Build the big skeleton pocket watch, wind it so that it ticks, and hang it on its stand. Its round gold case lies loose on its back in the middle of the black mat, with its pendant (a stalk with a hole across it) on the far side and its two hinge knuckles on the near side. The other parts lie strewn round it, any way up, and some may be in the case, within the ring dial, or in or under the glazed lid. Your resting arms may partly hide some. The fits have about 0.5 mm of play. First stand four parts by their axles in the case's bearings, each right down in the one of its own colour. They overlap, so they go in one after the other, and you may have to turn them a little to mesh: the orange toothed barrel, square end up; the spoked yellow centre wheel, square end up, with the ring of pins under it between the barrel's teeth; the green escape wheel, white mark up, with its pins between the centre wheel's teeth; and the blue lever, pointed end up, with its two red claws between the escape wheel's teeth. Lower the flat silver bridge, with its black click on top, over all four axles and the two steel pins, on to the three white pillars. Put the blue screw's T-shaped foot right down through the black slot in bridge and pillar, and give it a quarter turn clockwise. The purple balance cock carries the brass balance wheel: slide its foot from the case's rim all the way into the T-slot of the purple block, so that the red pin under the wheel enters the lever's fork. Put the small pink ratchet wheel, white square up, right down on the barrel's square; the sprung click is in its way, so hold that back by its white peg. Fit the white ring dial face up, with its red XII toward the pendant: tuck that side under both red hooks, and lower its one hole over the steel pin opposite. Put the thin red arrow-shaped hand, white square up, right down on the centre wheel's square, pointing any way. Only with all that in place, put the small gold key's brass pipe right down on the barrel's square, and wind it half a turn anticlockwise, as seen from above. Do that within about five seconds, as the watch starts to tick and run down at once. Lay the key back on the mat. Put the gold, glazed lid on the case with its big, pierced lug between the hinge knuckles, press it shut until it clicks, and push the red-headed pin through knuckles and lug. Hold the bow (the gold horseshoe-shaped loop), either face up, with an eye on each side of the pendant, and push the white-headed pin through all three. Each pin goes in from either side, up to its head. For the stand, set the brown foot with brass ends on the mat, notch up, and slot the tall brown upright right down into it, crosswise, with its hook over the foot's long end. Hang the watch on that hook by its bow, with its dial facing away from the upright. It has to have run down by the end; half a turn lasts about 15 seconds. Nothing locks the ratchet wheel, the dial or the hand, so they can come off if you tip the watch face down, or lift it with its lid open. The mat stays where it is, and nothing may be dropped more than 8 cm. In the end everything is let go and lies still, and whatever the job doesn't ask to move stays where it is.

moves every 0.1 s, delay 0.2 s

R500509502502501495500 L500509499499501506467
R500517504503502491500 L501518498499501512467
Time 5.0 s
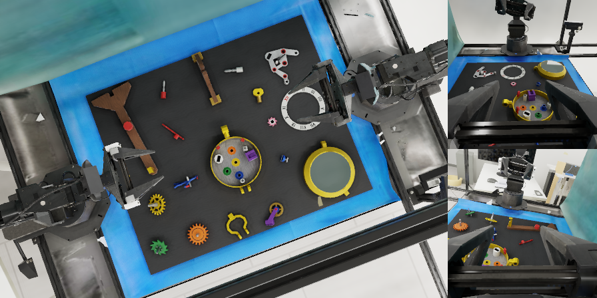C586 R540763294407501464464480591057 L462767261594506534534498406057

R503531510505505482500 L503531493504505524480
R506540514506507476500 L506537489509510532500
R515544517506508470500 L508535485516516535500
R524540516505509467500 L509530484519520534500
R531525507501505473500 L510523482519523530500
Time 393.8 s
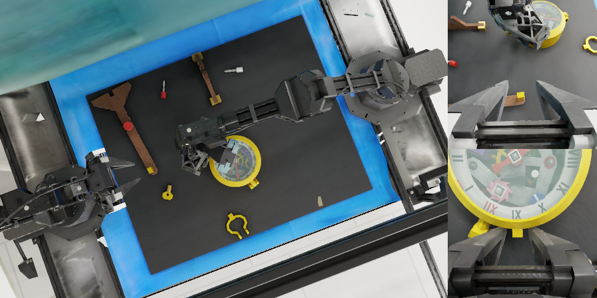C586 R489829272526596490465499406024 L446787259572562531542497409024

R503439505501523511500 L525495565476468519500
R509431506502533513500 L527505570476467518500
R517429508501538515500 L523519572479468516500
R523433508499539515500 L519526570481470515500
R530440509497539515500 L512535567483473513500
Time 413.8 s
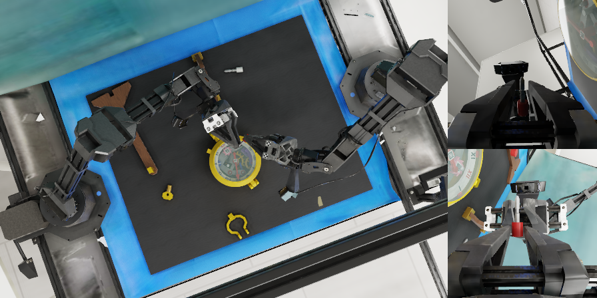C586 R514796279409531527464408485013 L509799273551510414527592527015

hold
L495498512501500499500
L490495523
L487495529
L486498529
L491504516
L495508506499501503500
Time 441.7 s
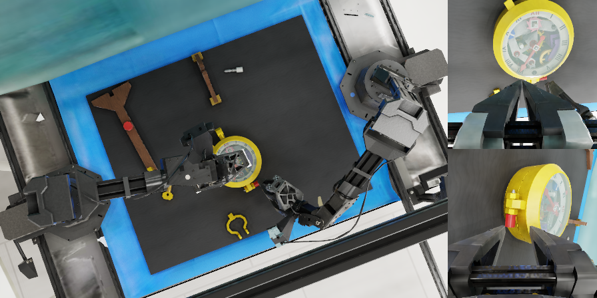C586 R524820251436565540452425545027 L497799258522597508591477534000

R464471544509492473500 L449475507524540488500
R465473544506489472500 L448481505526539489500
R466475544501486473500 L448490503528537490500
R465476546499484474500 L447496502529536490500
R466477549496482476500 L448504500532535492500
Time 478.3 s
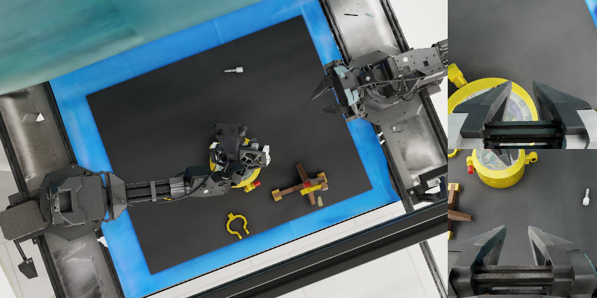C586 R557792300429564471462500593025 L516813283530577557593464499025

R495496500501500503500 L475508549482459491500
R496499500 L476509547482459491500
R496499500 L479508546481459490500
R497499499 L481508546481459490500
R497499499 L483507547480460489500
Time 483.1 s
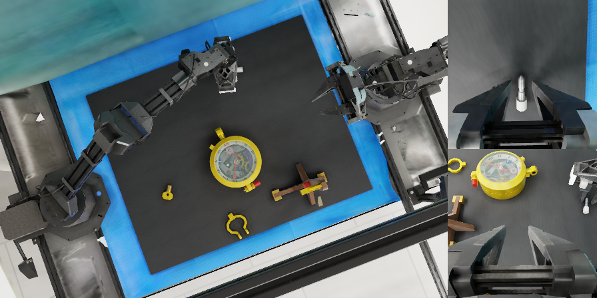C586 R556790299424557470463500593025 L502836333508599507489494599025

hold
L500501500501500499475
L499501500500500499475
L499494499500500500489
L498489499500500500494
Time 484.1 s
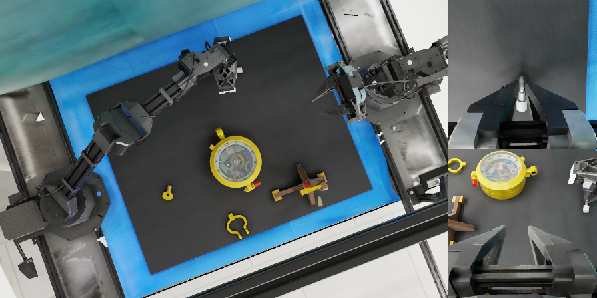C586 R556790299424557470463500593025 L502835332508600506489495599006

L503486503503500497495
L503485503503500497495
L500492501
L499498500
hold
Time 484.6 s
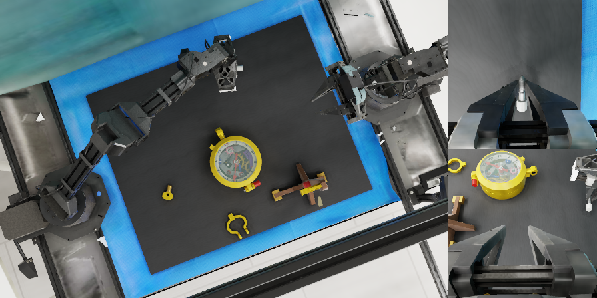C586 R556790299424557470463500593025 L502831333510599508489493599006

hold
hold
hold
R495506503498502496500 L504488498499500499495
R491512506496504491500 L509477496498500497495
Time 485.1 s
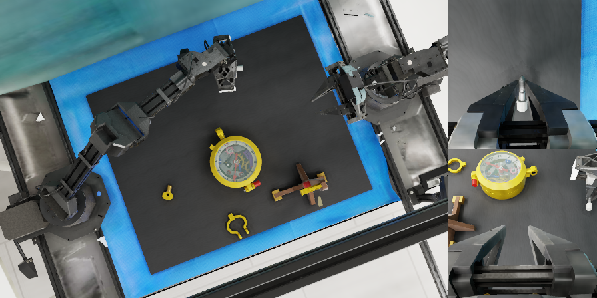C586 R556790299424557470463500593025 L502831333510599508489493599006

R487521515487513482500 L519465483495501492495
R487524518479519476500 L528459470491502488495
R486518517471521477500 L534457458489503486495
R485510512466521481500 L537459451487504486495
R479500512462521487500 L535463453489504488495
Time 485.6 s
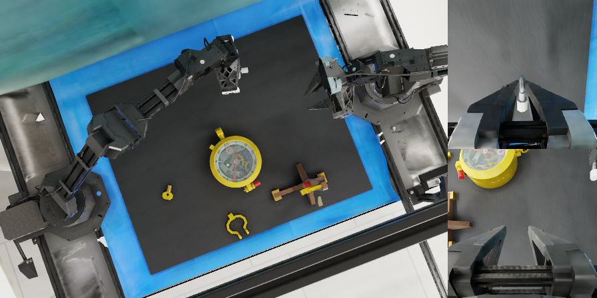C586 R553799304435570471477518596025 L507821327518598500489502599006

R474492514461521493500 L530470459491503490495
R469485518463521499500 L522477470494502493495
R467482521465521504500 L516483479496500496495
R472487515475516505500 L509492488
R477494509483511504500 L505497493498500499495
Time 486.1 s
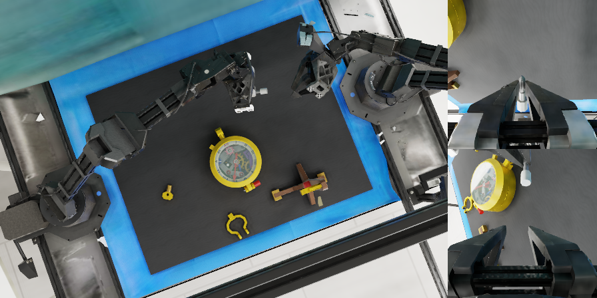C586 R541800313434559454514570570025 L519808309532594485495517598006

R488497500491504502500 L503499497
R497499497496501501500 L503499498
R500498497 L502500499
R500497497 L502500499
R501497496 L503499499
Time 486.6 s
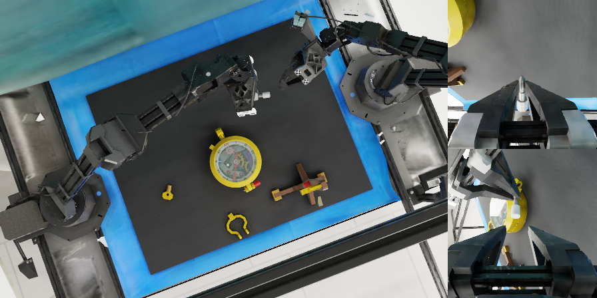C586 R536799315429552453520579558025 L520807308532593484495518598006

R501497496 L503499499
R501497496 L502500499
R501497497 L502501499
R501498497 L501501499
R501498498 L501502500
L500503500
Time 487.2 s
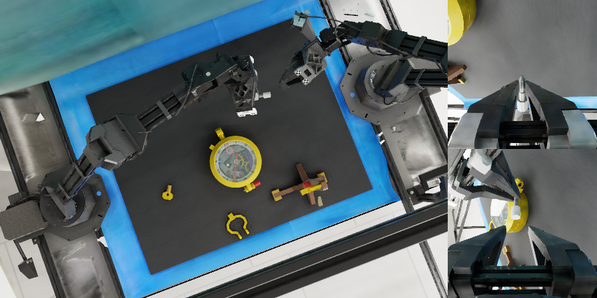C586 R536799315429551452519580558025 L520807308533593484495519598006

L500503500
L500503500
L500503499
L500502500
L500503500
L500502500
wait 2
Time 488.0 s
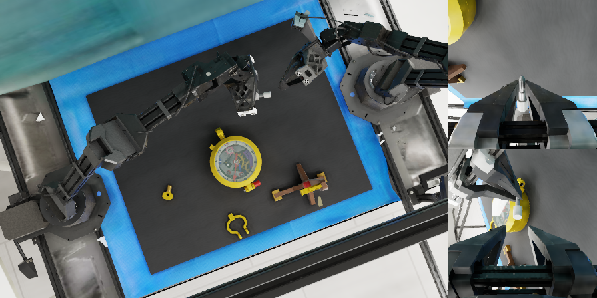C586 R536798314428551452518580558025 L521807308533593484495519598006

hold
R491503497499500500500
R482507494498500500500
R478511491
R477511490
R480508493
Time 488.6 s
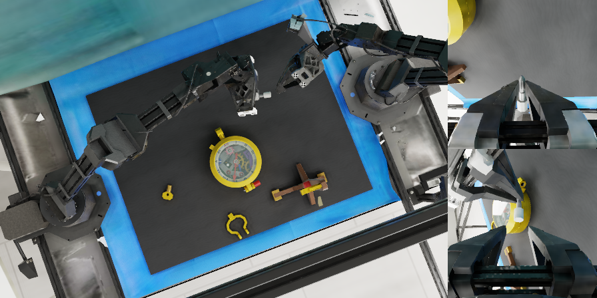C586 R532801312429550451518581556025 L521807308533593484495519598006

R484507494
R490504498500500500500
R496503499
R497501501
R497500501
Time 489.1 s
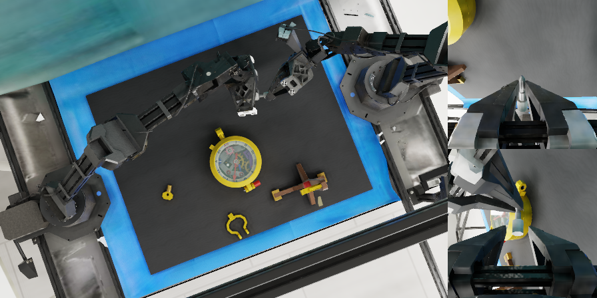C586 R528804309429550450519581556025 L521807308533593484495519598006

R498500501
R498500501
R498500501
R498500501
R498500501
R498499501
R498498501
hold
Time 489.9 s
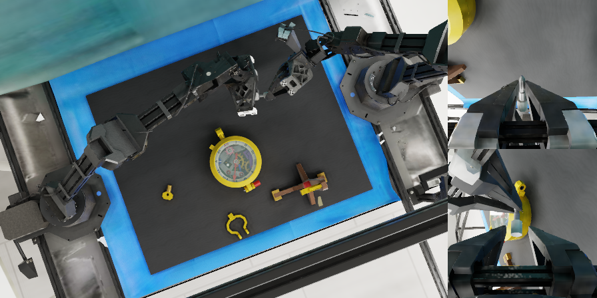C586 R528805309429550451519581556025 L521807308533593484495519598006

hold
hold
hold
R500500500499500499475
R500500500499500499475
R500500500499500499487
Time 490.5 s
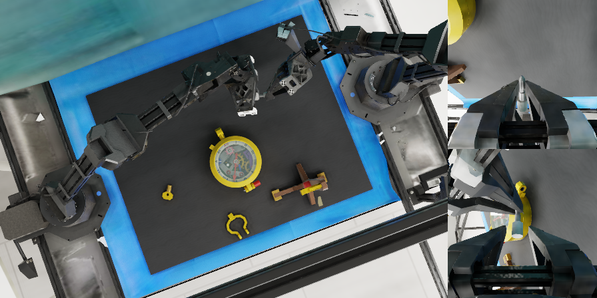C586 R528804309429550451518581556019 L521807308533593484495519598006

R500500500500501500488
R500500500499500500488
hold
hold
hold
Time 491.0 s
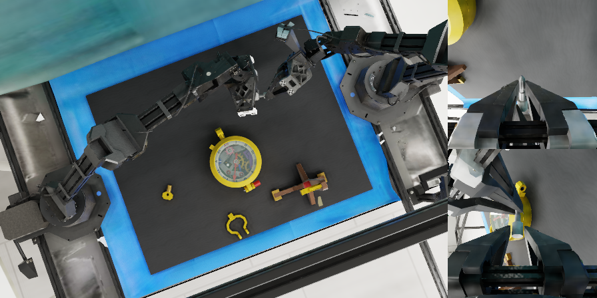C586 R527804309430550450518581556013 L521807308532593484495519598006

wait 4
L500500500501500500514
L499501500501500501513
L499501500500500500509
hold
hold
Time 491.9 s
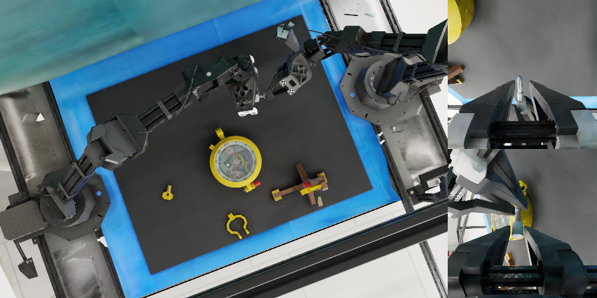C586 R528804309430550450518581555013 L521807308532593485495518598017

L499501498
L497486501
L494472505501500499500
L493465507
L491462510502499498500
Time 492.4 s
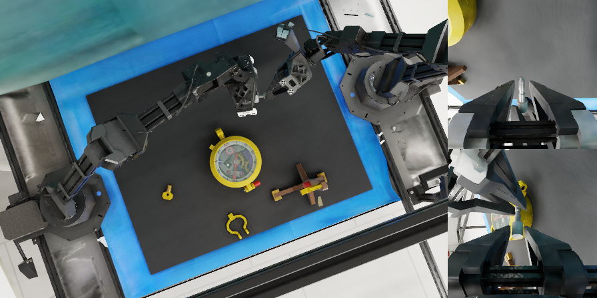C586 R528804309430550450518581555013 L520806307531593483495519598017

L492474508
L494486505501498499500
L497491503
L498493503
L498493503
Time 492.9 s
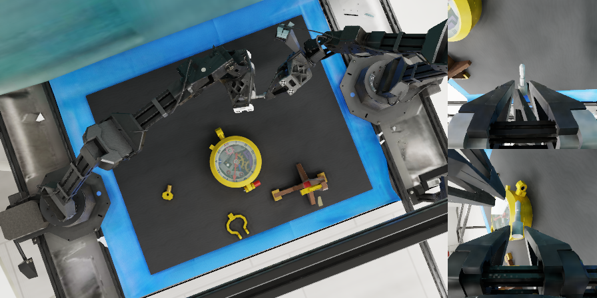C586 R527804309430550450518581555013 L518799309532593484496518598017

L498493503
L498493503
L498493503
L498494503
L499496502
L499498501
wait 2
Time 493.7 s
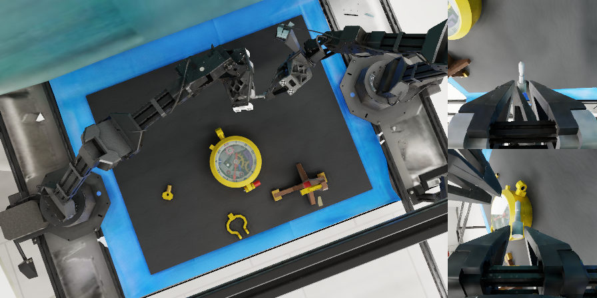C586 R528804309430550450518581555013 L517798309532593485495518598017

R511499496504497499490 L501500488500505501512
R522497492507493499490 L502500477500508501512
R535496483517485500490 L506506453501517500507
R545498476525479500490 L511510434502523498500
R546499476532476503490 L511516420503527498500
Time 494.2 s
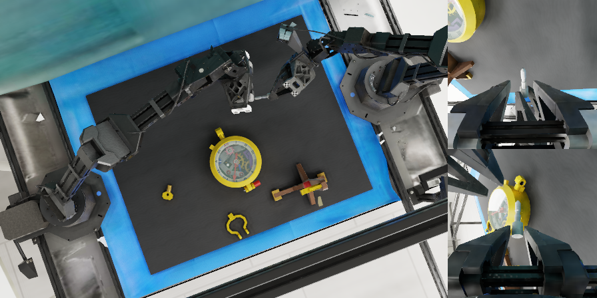C586 R531804308432554450516577562013 L516797306531594483499518598028

R543500481535476506490 L507520417503527498500
R536497490536479511490 L499523418503527498500
R531493495536481516490 L492526421504526498500
R524485497532483521490 L485529424504526498500
R519479497528484525490 L479531425504526498500
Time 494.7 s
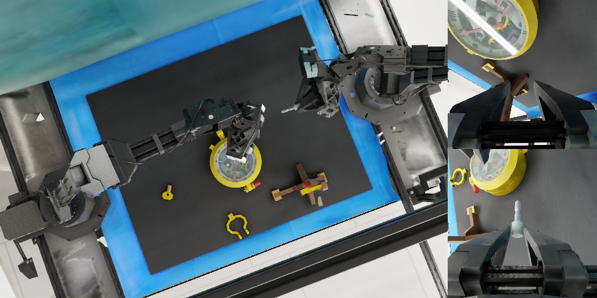C586 R550800301440571463481533592013 L518805270525594477541512591029

R514480498519490522490 L473533429504526498500
R511484498512494517490 L467535432504525498500
R505489499506496510490 L467534442503522499500
R500493499504498506490 L468534451503520499500
R498498502 L476530466503514500500
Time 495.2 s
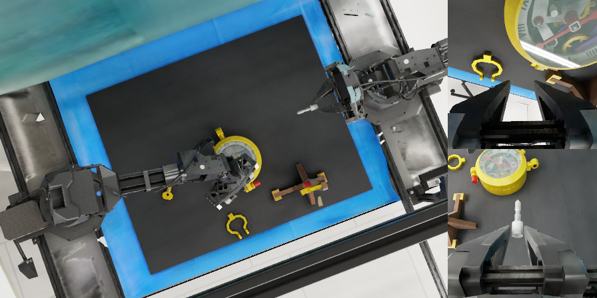C586 R557791299426560469463503593013 L509816242521594475570504572029

L483526477502509501500
L494515487501505500500
L500508494500503500500
L501505497
L500506497
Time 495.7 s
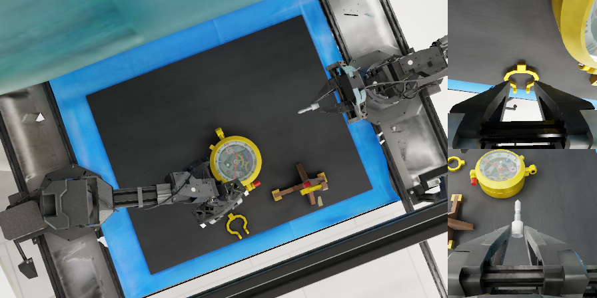C586 R557790299424558471463499593013 L502824231519595474580500561029

L501506497
L501506497
L500506498
L501506497
L500506498
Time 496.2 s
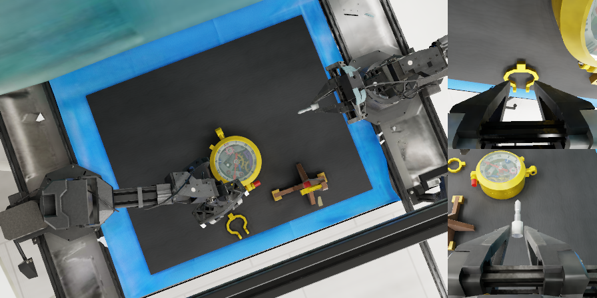C586 R556790299424558470463499593013 L502823231519595474580500560029

L500505499
L500504499
L501503499
hold
hold
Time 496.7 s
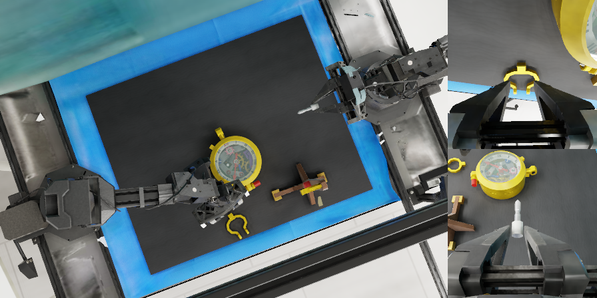C586 R556790299424558470463499593013 L502825230518595474580501559029

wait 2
L500511497
L500521495
L502525493
L503527493
L503522494501500500500
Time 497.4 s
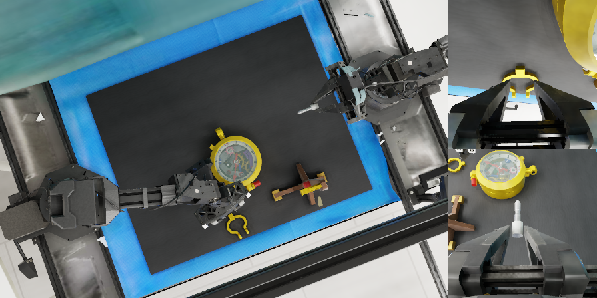C586 R556790299424558470463499593013 L504829229519595474581500559029

L505515495
L502507497
L498504499
L498502500
L497502500
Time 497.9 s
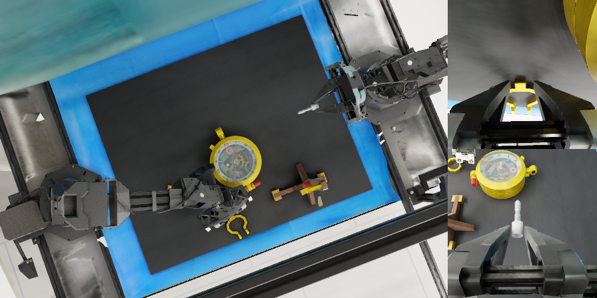C586 R556790299424558470463499593013 L505836227519595475581499559029

L496502500
L496502500
L496502500
L496502500
L497501500
hold
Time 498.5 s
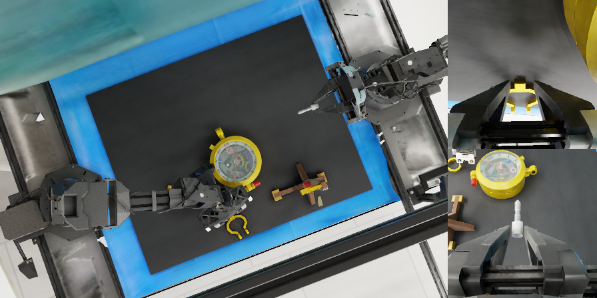C586 R556790299424558470463499593013 L505836227519595475581499559029

hold
hold
L500499500499500501471
L500499500499500501471
L500500501500500500485
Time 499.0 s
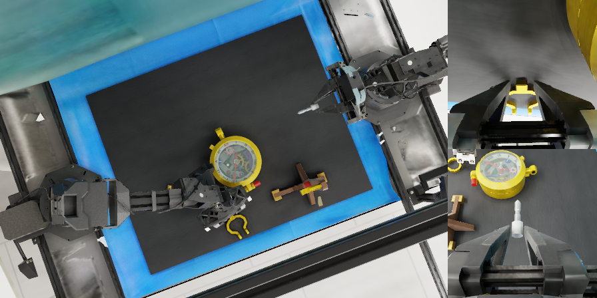C586 R556790299424558470463499593013 L505836227519595475581500559022

L502500500500500500487
L502499500500501500487
L501500501500500500487
L502494500
L502488501500499498490
L502485500
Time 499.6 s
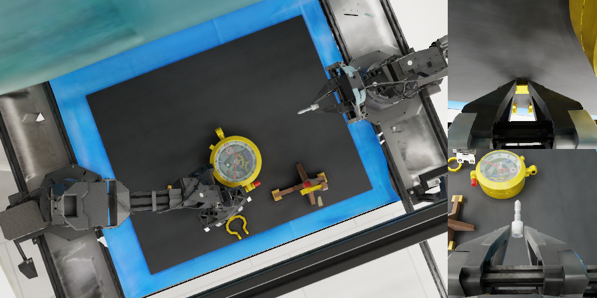C586 R556790299424558470463499593013 L504836227518595474581501559013

L503482501
L502486500
L502490501
L502492500
L503492500
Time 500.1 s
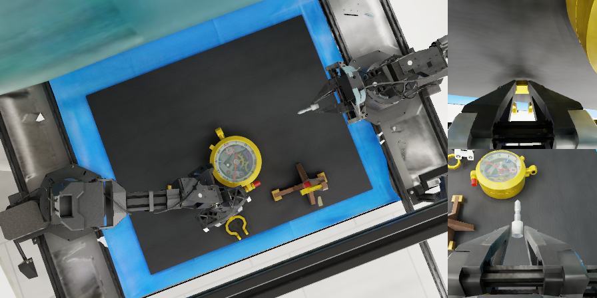C586 R556790299424558470463499593013 L504833227518595474581500558013

L503493500
L503494500
L503494500
L502496500
L501497500
hold
